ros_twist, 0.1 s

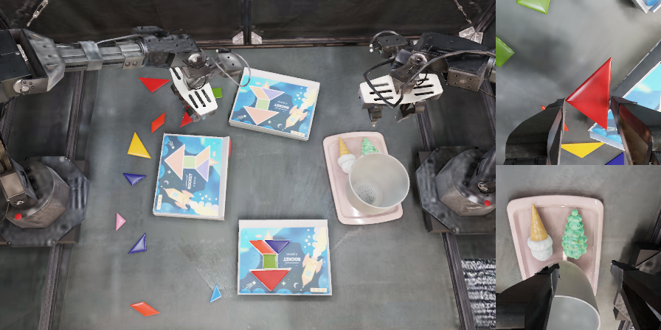R 127 -281 143, -2 -2 -100, 9 -100 2, 45. L 201 139 62, -2 8 -100, -87 -49 -2, 40. Camera -279 25 918, 37 -1 -93, -3 -100 0

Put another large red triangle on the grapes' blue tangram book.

right_twist: {linear: {x: 0.000, y: 0.000, z: 0.000}, angular: {x: 0.00, y: 0.00, z: 0.00}}
right_gripper: {position: 0.045}
left_twist: {linear: {x: -0.109, y: 0.042, z: -0.004}, angular: {x: 0.08, y: -0.03, z: 0.70}}
left_gripper: {position: 0.029}
